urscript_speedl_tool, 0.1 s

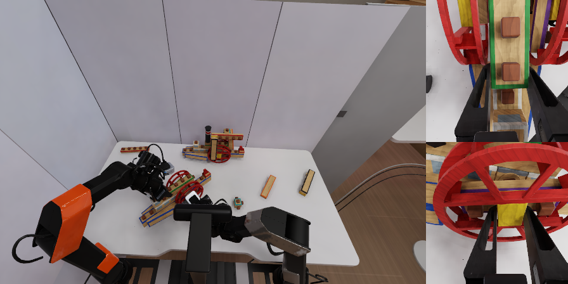R -66 701 350, -51 39 77, 76 -23 61, 24. L -158 668 354, 45 87 20, 64 -16 -75, 31. Camera 808, 3 72 70, 100 -4 0

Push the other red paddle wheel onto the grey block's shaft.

speedl(in_tool([-0.003, 0.007, -0.006, 0.00, 0.00, 0.00]), a=5) # right
rq_move(255) # right
speedl(in_tool([0.000, 0.000, 0.000, 0.03, 0.02, 0.02]), a=5) # left
rq_move(254) # left
